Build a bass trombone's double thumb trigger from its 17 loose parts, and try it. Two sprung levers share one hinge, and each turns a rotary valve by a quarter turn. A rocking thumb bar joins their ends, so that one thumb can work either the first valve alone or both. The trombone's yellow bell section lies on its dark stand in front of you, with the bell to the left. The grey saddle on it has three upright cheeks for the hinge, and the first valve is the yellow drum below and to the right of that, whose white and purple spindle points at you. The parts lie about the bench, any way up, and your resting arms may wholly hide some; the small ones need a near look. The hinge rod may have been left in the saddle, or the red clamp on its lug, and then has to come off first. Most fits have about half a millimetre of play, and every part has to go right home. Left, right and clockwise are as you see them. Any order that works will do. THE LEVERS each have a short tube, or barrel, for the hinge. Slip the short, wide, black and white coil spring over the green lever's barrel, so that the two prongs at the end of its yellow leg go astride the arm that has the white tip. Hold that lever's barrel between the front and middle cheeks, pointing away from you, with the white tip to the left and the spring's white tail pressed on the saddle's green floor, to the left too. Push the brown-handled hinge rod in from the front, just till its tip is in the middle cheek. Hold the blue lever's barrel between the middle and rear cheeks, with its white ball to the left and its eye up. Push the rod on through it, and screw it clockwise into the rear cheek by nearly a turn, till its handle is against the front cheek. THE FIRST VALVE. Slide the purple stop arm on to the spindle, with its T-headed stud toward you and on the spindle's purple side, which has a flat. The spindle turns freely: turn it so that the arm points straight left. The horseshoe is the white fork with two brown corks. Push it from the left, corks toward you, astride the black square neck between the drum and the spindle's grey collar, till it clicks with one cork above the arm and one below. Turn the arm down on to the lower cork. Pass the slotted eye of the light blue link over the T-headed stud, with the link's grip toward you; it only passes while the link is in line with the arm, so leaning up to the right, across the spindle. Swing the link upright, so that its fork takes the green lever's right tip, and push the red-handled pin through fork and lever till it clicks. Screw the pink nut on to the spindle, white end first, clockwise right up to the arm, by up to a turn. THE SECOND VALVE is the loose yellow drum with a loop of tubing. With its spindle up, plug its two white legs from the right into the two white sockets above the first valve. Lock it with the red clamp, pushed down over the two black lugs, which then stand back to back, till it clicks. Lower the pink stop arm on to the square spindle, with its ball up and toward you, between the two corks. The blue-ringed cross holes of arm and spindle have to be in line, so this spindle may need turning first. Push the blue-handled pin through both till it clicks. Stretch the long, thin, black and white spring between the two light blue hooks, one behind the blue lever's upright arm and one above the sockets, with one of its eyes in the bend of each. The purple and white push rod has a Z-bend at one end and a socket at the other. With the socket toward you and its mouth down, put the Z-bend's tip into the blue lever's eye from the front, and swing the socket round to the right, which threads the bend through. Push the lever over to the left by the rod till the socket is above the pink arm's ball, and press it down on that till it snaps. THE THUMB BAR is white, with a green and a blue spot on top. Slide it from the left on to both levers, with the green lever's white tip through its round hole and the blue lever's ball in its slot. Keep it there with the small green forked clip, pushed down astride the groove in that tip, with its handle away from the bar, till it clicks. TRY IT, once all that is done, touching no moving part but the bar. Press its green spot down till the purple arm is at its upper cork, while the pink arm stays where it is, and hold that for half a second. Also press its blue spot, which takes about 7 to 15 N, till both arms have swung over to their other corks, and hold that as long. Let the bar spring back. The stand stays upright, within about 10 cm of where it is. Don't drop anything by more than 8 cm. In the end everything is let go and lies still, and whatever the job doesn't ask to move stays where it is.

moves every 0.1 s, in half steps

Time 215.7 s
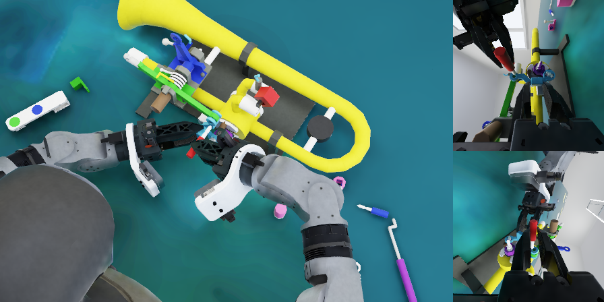C569 R486708331428551547457414527010e530682269 L490717341598498521503600498018e412697309

R503496510
R503496510
R503498510
R505500511
